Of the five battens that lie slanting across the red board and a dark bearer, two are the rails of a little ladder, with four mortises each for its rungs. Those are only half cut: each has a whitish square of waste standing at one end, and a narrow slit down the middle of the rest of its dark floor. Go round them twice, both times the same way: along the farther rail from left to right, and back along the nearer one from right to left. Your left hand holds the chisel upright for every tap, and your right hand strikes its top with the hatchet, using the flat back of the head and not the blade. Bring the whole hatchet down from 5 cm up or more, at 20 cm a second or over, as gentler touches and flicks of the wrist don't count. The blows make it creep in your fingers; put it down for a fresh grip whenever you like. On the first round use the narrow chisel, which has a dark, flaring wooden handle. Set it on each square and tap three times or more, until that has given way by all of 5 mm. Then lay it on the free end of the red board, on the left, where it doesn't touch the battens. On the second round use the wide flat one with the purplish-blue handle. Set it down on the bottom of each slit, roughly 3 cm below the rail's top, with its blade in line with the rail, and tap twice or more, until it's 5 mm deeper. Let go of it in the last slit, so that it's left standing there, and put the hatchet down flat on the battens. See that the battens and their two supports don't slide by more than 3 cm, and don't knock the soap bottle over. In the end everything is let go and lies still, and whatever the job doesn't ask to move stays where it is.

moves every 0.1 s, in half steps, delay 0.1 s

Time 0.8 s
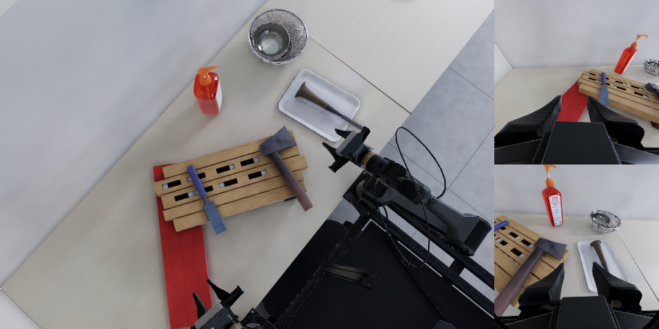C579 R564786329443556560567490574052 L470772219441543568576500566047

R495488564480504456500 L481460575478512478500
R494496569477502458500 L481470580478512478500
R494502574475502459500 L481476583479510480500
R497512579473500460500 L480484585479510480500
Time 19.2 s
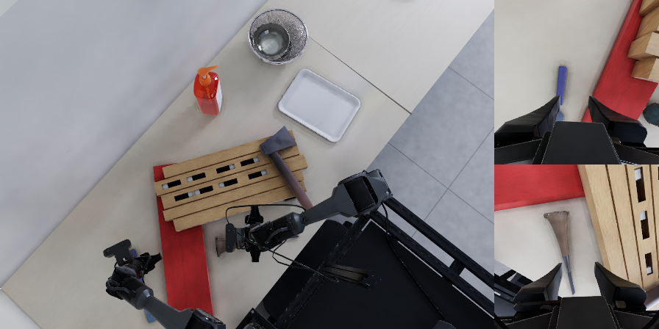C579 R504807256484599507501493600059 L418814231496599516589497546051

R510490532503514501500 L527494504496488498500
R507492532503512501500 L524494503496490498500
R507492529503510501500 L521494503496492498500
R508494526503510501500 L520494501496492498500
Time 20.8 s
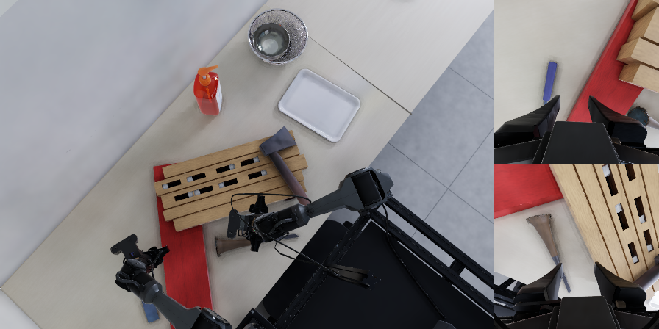C579 R505805264484598511514491599059 L425813234497599513584495554051

R508490526501512504500 L526498517499490496500
R514482553503524508500 L548494533498480494500
R518474574502534511500 L568494544499472491500
R520472580503538512500 L576494545498470489500
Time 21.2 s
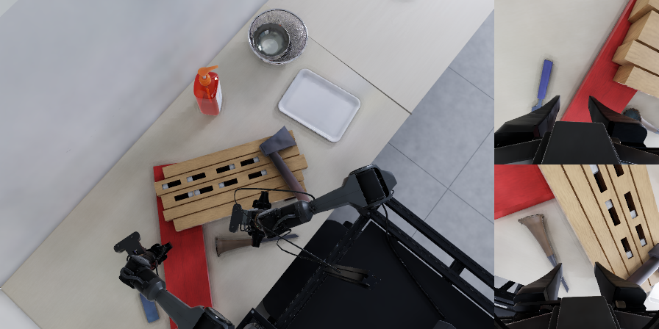C579 R508803269484598513522490597059 L429812237497599513580494559051

R525474580503540515500 L580494540496468491500
R527476576503540515500 L579494536496466491500
R528478575503540515500 L582494532494466492500
R527478573502538518500 L582494529494464492500
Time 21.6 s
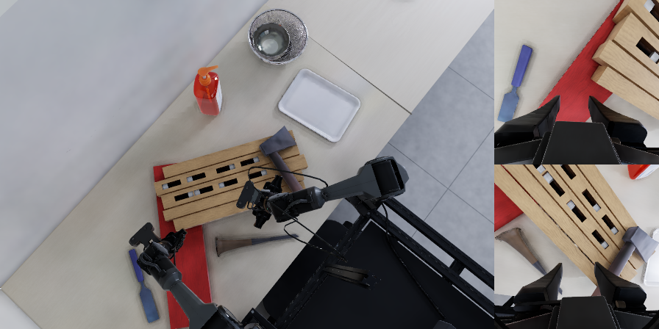C579 R513798283482596520544490589059 L442811244500599511568492573051

R530478574502538518500 L583494526496464493500
R533480571503538519500 L582494522496464493500
R537482569503538519500 L584494518494464494500
R538482568503538519500 L585494515494462494500
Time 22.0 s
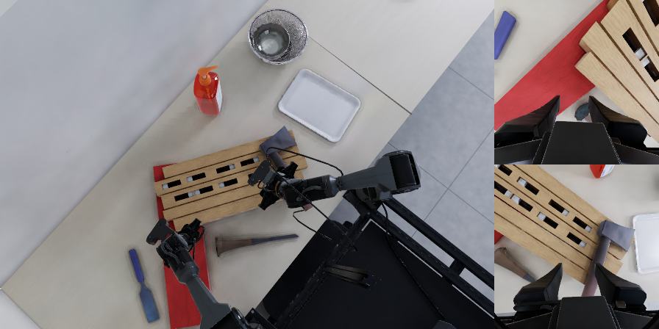C579 R520795295480594527564492576059 L456810249502600508553492585051

R538484564503536519500 L586494510493462497500
R538486561502536518500 L585496505493462497500
R527492544503526515500 L587496500493460497500
R517494529501518512500 L586496495493460497500
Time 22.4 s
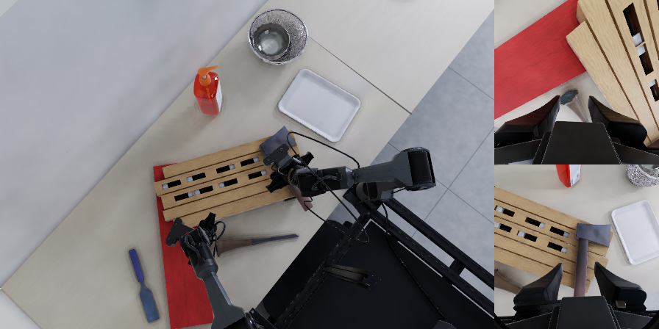C579 R528792306478592534579496561059 L471808251502600505534494594051

R503498512501508509500 L585496491493458497500
R495498503499502506500 L583496488494460499500
R491500501 L555498489496470501500
R492500498 L547498488496474501500
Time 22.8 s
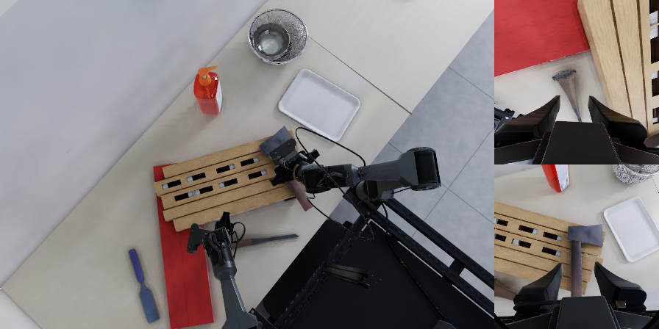C579 R531792309478591536583498555059 L485807250502600503513497599051

R491500497 L542498487496476501500
R491500497 L543498485496478501500
R493500497 L537500487497482499500
R496500498 L529500490497484499500
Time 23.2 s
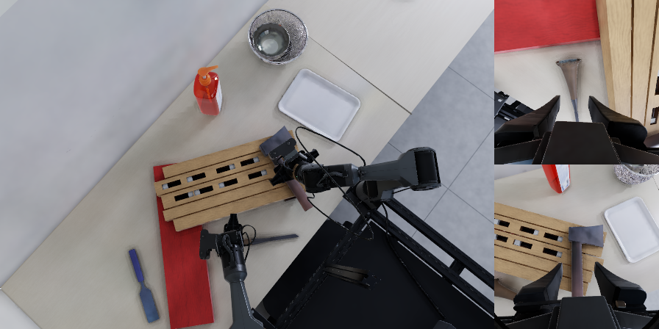C579 R530791309477591536583499555059 L492807248502600501500499600051

L522500490498486501500
L521500491498488501500
L518500491498490501500
L516502492498492501500
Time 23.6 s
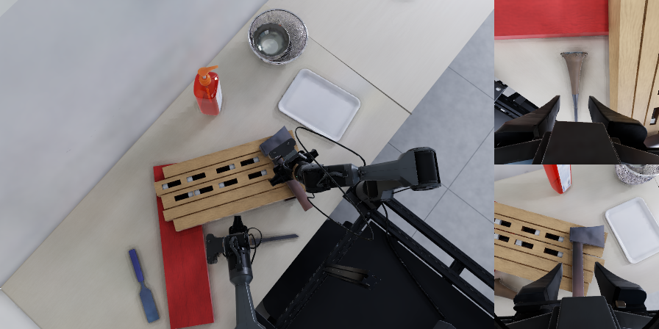C579 R530791309476590536583500556059 L496807247501600501492499600051

L513502494498492501500
L511502495498494501500
L509502496498494501500
L505502497
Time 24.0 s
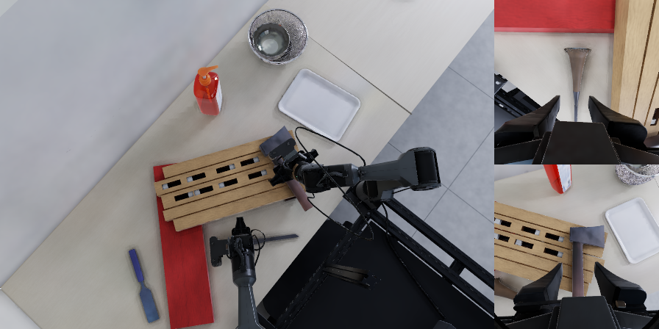C579 R530791309476590536583500556059 L499806246501600501488499599051

hold
hold
hold
R497510502 L503510501
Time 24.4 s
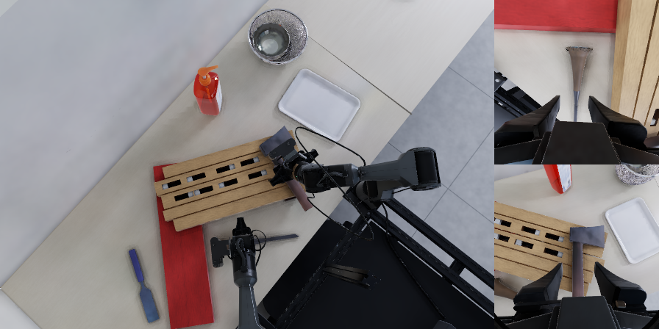C579 R530791309476590536583500556059 L499807246501600501486500599051

R493520507503502501500 L505520504
R487542513 L508544509498502501500
R483562521 L512566514
R483574526502504499500 L516582516
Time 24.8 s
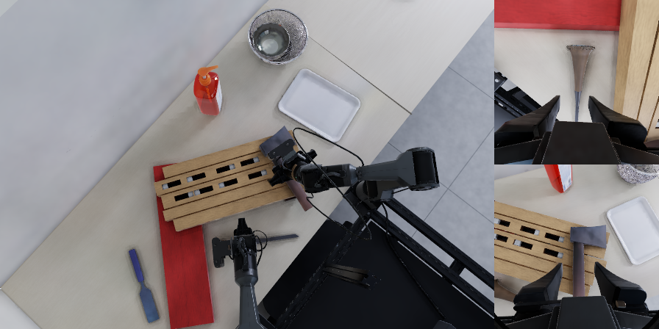C579 R529795309476590536583500556059 L500810245500600499487501599051

R485578524 L517588515500502500500
R491570518500504500500 L515580512
R493564512 L510572508
R496554508 L506562506
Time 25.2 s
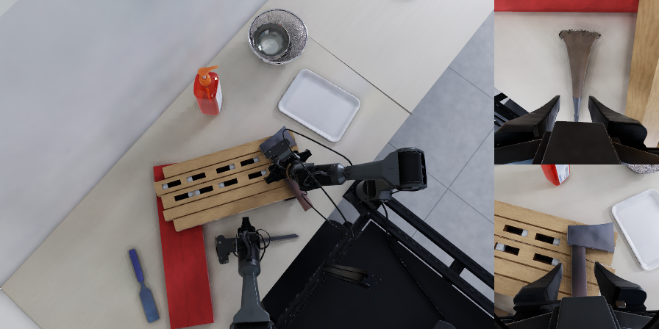C579 R527807312477590536584500555059 L503822246500600499488501599051

R497548507 L503556505
R499540506 L501546504
R501532504 L501540504
R501522504 L499528503
